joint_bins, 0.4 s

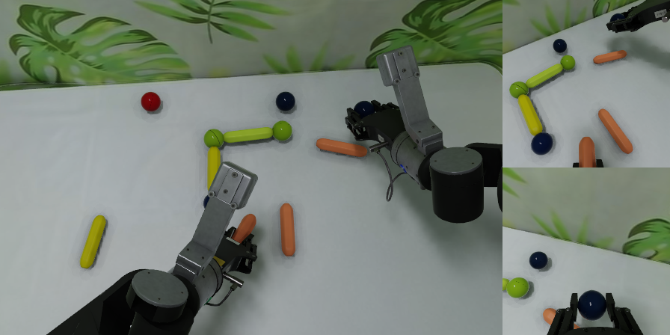R joints 87 52 -128 -103 102 -9 -36, 533 -197 82, 78 14 -61, 19 -98 1, 35. L joints -14 41 54 -125 -65 49 39, 354 33 67, 52 -39 -76, -59 -81 1, 21. Camera 115 49 830, 42 -6 -91, -14 -99 0

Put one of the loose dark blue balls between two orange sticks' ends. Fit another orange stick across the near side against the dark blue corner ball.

124 138 124 99 104 126 119 102 115 145 137 128 141 125 89 54
